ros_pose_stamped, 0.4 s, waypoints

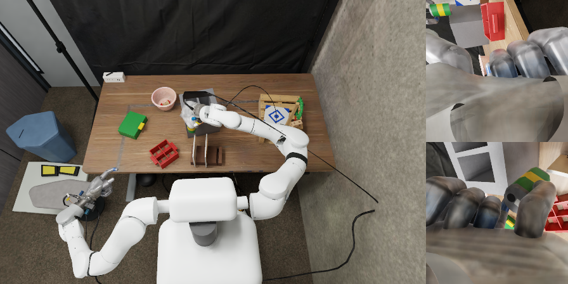R 508 57 255, 19 -18 -96, -78 -63 -4, 45, tips -50 -143 220, -54 -209 221, -19 -163 137, 1 -167 131, 22 -172 125. L 272 461 130, 23 -97 7, 75 13 -65, 90, tips -54 116 214, -57 224 215, -11 152 136, 10 155 132, 31 158 127. Camera -188 -30 1350, 46 -1 -89, -4 -100 -1
right_pose: {position: {x: 0.5076, y: 0.0565, z: 0.2554}, orientation: {x: 0.893, y: -0.429, z: 0.127, w: 0.041}}
right_gripper: {position: 0.0448}
right_thumb: {thumb_x: -0.0497, thumb_y: -0.1430, thumb_z: 0.2195}
right_index: {index_x: -0.0543, index_y: -0.2088, index_z: 0.2210}
right_middle: {middle_x: -0.0186, middle_y: -0.1632, middle_z: 0.1366}
right_ring: {ring_x: 0.0015, ring_y: -0.1672, ring_z: 0.1310}
right_little: {little_x: 0.0218, little_y: -0.1716, little_z: 0.1253}
left_pose: {position: {x: 0.2725, y: 0.4608, z: 0.1303}, orientation: {x: 0.211, y: 0.650, z: -0.623, w: 0.380}}
left_gripper: {position: 0.0898}
left_thumb: {thumb_x: -0.0538, thumb_y: 0.1157, thumb_z: 0.2137}
left_index: {index_x: -0.0574, index_y: 0.2241, index_z: 0.2150}
left_middle: {middle_x: -0.0107, middle_y: 0.1521, middle_z: 0.1365}
left_ring: {ring_x: 0.0097, ring_y: 0.1549, ring_z: 0.1316}
left_little: {little_x: 0.0307, little_y: 0.1578, little_z: 0.1265}

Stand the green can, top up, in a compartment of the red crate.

right_pose: {position: {x: 0.4846, y: 0.1952, z: 0.1962}, orientation: {x: 0.951, y: -0.278, z: 0.132, w: 0.022}}
right_gripper: {position: 0.0000}
right_ring: {ring_x: 0.0015, ring_y: -0.1673, ring_z: 0.1309}
left_pose: {position: {x: 0.2725, y: 0.4608, z: 0.1305}, orientation: {x: 0.212, y: 0.650, z: -0.623, w: 0.380}}
left_gripper: {position: 0.0918}
left_thumb: {thumb_x: -0.0539, thumb_y: 0.1158, thumb_z: 0.2138}
left_index: {index_x: -0.0572, index_y: 0.2237, index_z: 0.2152}
